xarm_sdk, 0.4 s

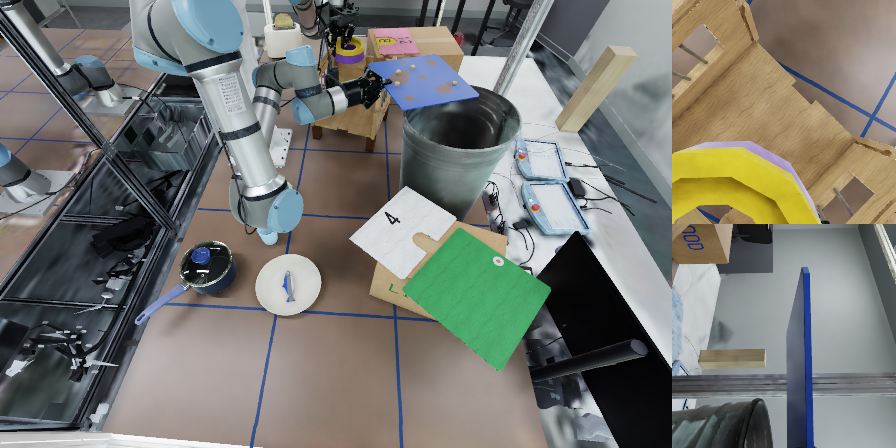R 528 -214 470, 86 50 0, 0 0 100, 5. L 354 163 382, 0 0 -100, -88 -48 0, 35. Camera 413 -1126 991, -3 57 -82, 100 5 0
right.set_servo_cartesian([527.8, -213.8, 469.7, 90.1, -0.2, 120.3])
right.set_gripper_position(50)
left.set_servo_cartesian([354.3, 162.5, 381.9, 179.9, 0.3, -61.3])
left.set_gripper_position(339)

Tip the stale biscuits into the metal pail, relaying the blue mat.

right.set_servo_cartesian([556.8, -224.5, 568.8, 101.2, -20.5, 115.1])
right.set_gripper_position(0)
left.set_servo_cartesian([354.4, 162.5, 382.0, 180.0, 0.3, -61.3])
left.set_gripper_position(0)
